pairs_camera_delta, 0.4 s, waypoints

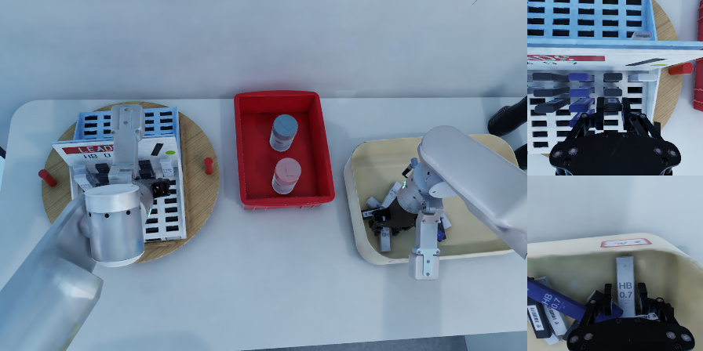R 246 107 883, -9 49 87, -100 0 -10, 30. L -202 12 755, -13 -18 98, 99 -7 12, 19. Camera 868, 10 -35 -93

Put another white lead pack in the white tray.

R: position x=-1 y=+2 z=+2 rotation rx=-0.1 ry=+0.0 rz=-0.1 grip=-1 | L: position x=+0 y=+1 z=+1 grip=+15
